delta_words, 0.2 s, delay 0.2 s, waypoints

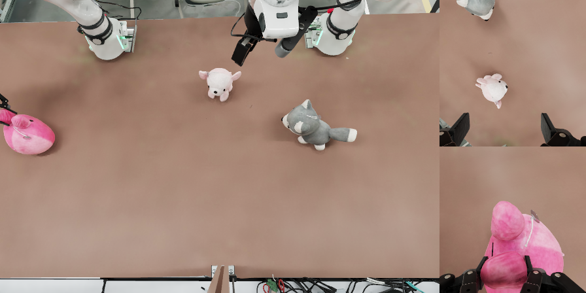R -823 882 438, 52 84 -17, -31 0 -95, 50. L 56 557 459, -17 98 12, -56 1 -83, 89. Camera 1041, -3 94 34, 100 3 0

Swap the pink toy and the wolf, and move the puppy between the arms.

R down 3 near 3 tipaway 0 open 38 L right 0 tipaway 0 close 1
